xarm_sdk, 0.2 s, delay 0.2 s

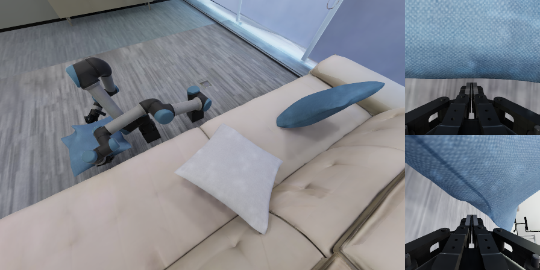R -223 -693 202, 67 -67 -31, 5 -38 92, 1. L 209 -607 205, -34 -4 -94, -11 99 0, 1. Camera 932 -208 1243, -46 27 -85, 51 86 0
right.set_servo_cartesian([-222.8, -693.1, 202.3, 108.7, -12.8, 40.6])
right.set_gripper_position(12)
left.set_servo_cartesian([208.6, -607.0, 204.8, 180.0, -20.3, -173.7])
left.set_gripper_position(11)

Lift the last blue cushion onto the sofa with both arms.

right.set_servo_cartesian([-211.3, -741.7, 241.9, 108.9, -13.4, 46.3])
right.set_gripper_position(0)
left.set_servo_cartesian([190.3, -617.1, 246.9, 180.1, -25.0, -168.3])
left.set_gripper_position(0)
